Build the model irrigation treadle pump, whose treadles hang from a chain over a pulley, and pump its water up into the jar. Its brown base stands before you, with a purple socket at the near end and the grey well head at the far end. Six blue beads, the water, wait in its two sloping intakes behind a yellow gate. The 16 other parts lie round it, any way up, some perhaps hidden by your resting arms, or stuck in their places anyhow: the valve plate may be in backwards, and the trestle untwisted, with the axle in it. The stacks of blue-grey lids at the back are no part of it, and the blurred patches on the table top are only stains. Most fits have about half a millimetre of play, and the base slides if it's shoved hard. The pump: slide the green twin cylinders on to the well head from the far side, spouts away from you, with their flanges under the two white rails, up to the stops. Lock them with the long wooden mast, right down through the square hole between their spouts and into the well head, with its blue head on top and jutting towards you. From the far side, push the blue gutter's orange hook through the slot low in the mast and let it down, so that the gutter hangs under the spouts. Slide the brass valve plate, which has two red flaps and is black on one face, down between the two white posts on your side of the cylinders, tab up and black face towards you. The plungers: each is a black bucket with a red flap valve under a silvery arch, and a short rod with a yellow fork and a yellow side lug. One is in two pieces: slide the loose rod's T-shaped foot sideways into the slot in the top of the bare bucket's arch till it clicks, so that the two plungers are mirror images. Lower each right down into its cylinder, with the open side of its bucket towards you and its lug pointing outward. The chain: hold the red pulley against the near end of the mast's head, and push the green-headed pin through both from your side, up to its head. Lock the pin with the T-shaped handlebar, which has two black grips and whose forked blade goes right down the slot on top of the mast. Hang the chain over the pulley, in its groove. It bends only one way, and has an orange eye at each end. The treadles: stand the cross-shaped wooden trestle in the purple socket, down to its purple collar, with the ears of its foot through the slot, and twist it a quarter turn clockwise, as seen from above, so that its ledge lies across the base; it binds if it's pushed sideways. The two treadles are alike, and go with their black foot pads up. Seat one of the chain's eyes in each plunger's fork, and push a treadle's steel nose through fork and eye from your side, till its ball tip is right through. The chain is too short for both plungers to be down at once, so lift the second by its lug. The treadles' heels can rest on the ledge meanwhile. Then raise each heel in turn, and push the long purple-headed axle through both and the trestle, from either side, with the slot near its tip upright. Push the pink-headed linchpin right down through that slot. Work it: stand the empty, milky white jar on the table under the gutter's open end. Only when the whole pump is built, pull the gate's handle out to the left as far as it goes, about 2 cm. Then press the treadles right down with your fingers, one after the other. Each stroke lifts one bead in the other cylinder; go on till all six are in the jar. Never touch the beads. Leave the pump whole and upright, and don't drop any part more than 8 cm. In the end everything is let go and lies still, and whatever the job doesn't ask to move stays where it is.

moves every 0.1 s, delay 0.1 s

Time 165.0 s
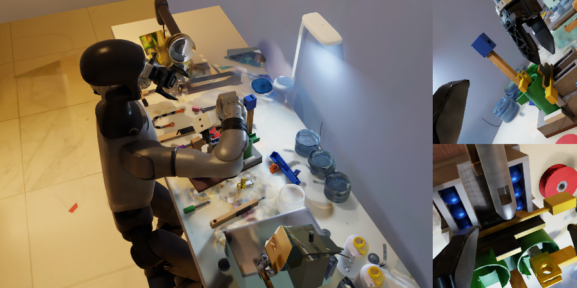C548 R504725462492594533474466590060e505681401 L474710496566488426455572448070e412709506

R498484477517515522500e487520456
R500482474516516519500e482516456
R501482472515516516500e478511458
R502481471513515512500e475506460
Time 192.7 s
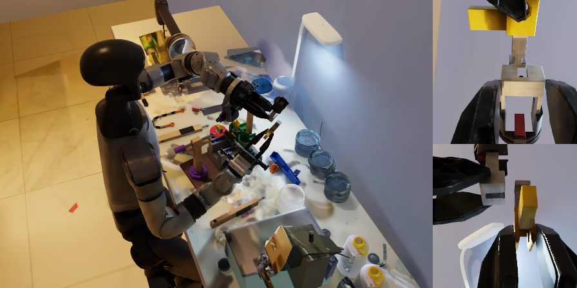C548 R533688431562431537574537444013e468731392 L532678433580524444552518583028e476686493

R499498501 L501498499
R500498502 L501498499
R500499501 L501498499
L501498499
L501498499
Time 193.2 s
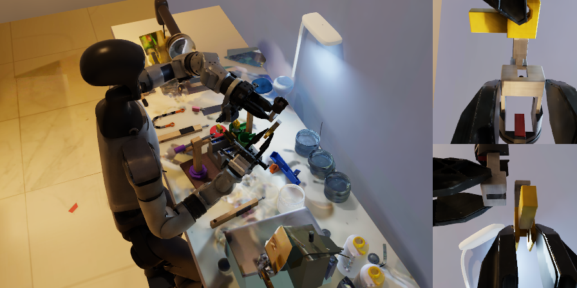C548 R533687431562430536574536444013e468731392 L532678433580523444553518583028e476686493

L501498499
L501498499
L501498499
L501498500
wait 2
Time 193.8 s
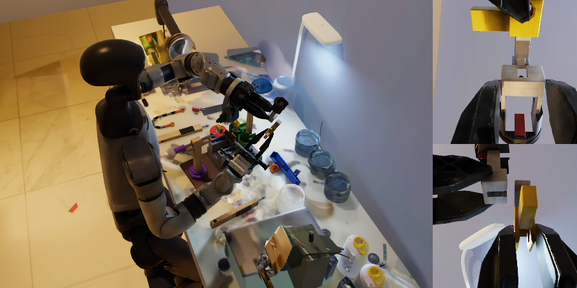C548 R533687431562430537575537444013e468731392 L532678433580523444553518583028e476686493

hold
R500499501
R499499501499499500490
R499499501499498501490
R499499501499497501490
R500500500499497501490
R500500500
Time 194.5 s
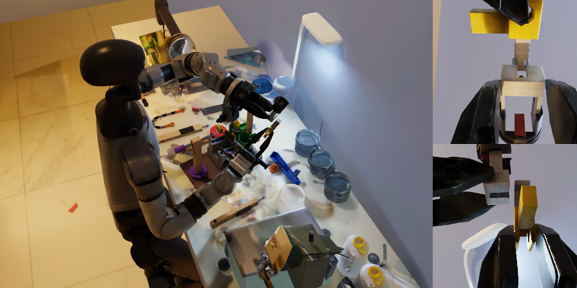C548 R533687432561430538576536446013e468731391 L533678433580522444553518583028e476686493

hold
hold
hold
hold
hold
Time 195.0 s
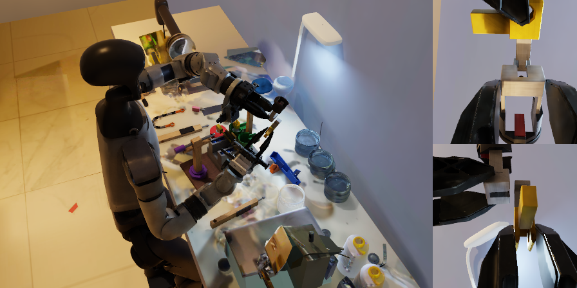C548 R533687432561431539576536447013e468731390 L533678433580522444553518583028e476686493

R499499500
R498498501499499499490
R497498502
R497499503
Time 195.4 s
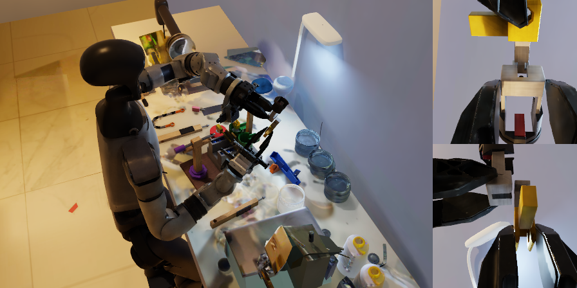C548 R533686432560431540577536447013e468731390 L533678433580522444553518583028e476686493

R497499503
R496499503
R496499504
R495498505
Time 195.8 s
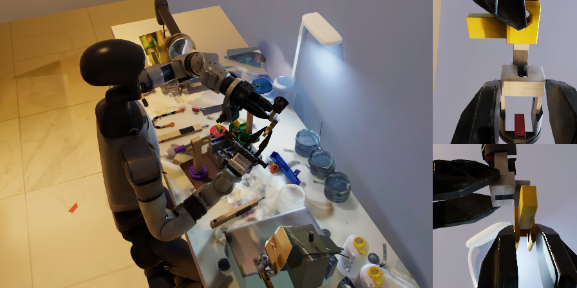C548 R532686432561431540576536447013e468731390 L533678433580522444553518583028e476686493

R494497505
R494497505
R493497506
R493497507
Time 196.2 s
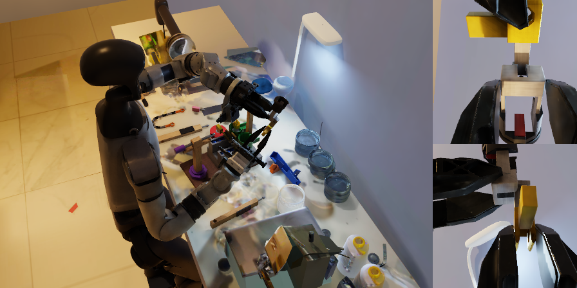C548 R532686432562432539575538446013e467731390 L532677433580522444553518583028e476686493

R492496507
R491495507
R490495507500498498490
R490495508499498497490
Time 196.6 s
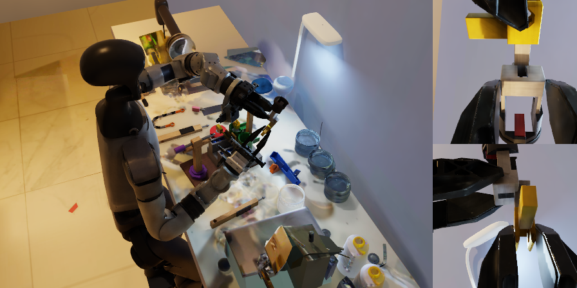C548 R531686432563433538574539445013e467731390 L532677433580522444553518583028e476686493

R500500500500500500490
R500500500
hold
hold
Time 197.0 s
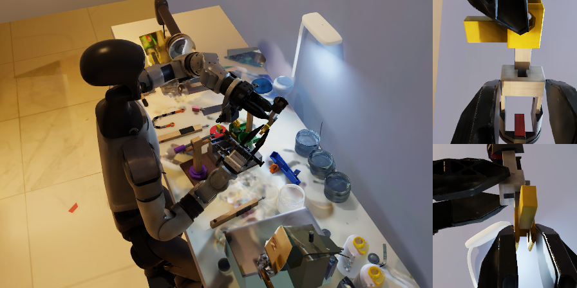C548 R530685433563433538574539445013e467731390 L532678433580522444553518583028e476686493

hold
R498499502501500498490
R498499503
R498499503500499496490
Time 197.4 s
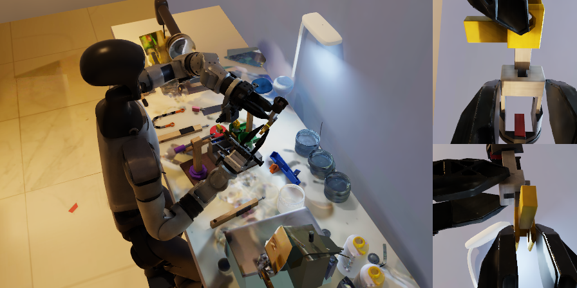C548 R530685433563432537574539446013e466731391 L532678433580522444553518583028e476686493

R497499503499497496490
R496498503499496495490
R496498504499495495490
R495497504500498497490
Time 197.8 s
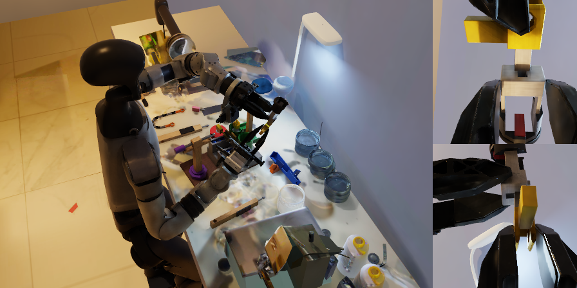C548 R530685433561431539576537447013e467731391 L532678433580522444553517583028e476686493

R494497504500500500490
R494497505
R494496505
R494496505
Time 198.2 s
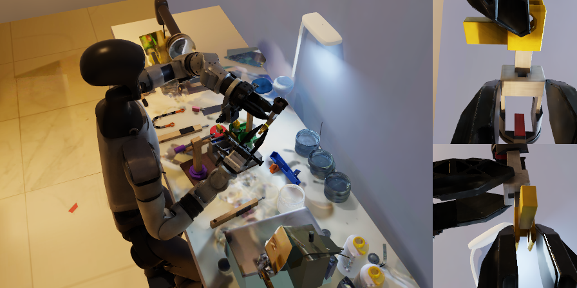C548 R530685433562431538575538446013e466731391 L532678433580522444554518583028e476686493

R495497505500498497490
R495497505499498497490
R495497504499498497490
R495497504499498497490
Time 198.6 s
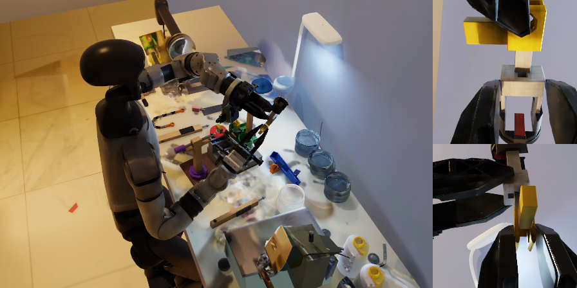C548 R530685433562431537575539446013e466731391 L532678433580522444553518583028e476686493

R494496504499498497490
R495497504499498497490
R495497504499498497490
R494496505500499498490
R493496506500500499490
R493496506500499498490
R493496506499497496490
R493496506498495494490
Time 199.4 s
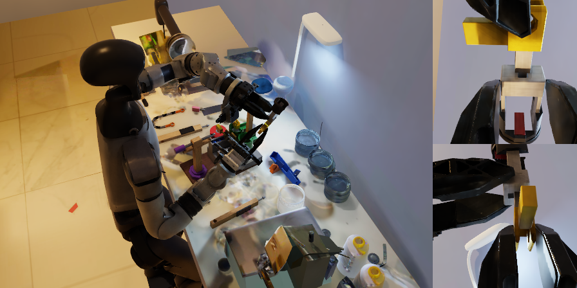C548 R530685433564432536573540445013e466732392 L532678433580522444553518583028e476686493

R493496506498494493490
R492495506499496495490
R494496505500499499490
R493496505
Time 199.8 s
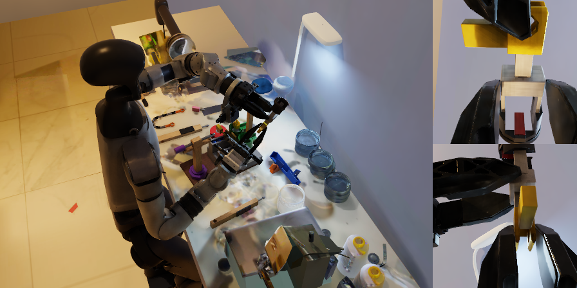C548 R529685434561431538576538447013e466731391 L532678433580522444553518583028e476686493

R493496506
R493496505499499497490
R493496505499498497490
R493496506499498497490
